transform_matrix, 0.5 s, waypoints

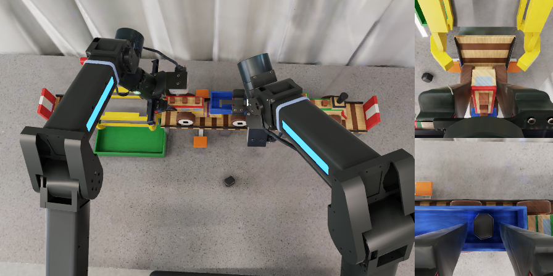R 487 -111 149, 42 -2 -91, -4 -100 0, 41. L 497 95 130, -2 -52 -85, 100 -4 0, 31. Camera 150 3 845, 33 1 -94, -1 -100 -1
right matrix: 0.905 -0.040 0.424 0.487 -0.036 -0.999 -0.017 -0.111 0.424 0.001 -0.905 0.149; gripper: 0.041
left matrix: 0.036 0.999 -0.021 0.497 0.852 -0.042 -0.522 0.095 -0.522 0.001 -0.853 0.130; gripper: 0.031

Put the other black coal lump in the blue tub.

right matrix: 0.914 -0.127 0.385 0.463 -0.134 -0.991 -0.008 -0.098 0.382 -0.044 -0.923 0.179; gripper: 0.048
left matrix: 0.043 0.999 -0.021 0.497 0.849 -0.048 -0.527 0.095 -0.527 0.004 -0.850 0.130; gripper: 0.000
